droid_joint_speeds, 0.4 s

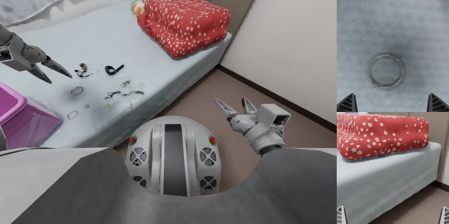R joints -148 6 8 -168 6 0 7, 287 -258 120, 94 0 -34, 0 -100 1, 119. L joints -79 16 -132 -68 16 -47 40, 445 631 106, 13 10 -99, -44 90 4, 90. Base. Head 0 62. Camera 36 25 482, 46 0 -89, 0 -100 0

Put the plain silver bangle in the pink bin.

[0.00, 0.00, 0.00, 0.00, 0.00, 0.00, 0.00, 0.01, 0.28, 0.17, -0.06, 0.47, 0.07, -0.20, 0.20, 0.24, 0.000, 0.000, 0.000, 0.00, 0.00]
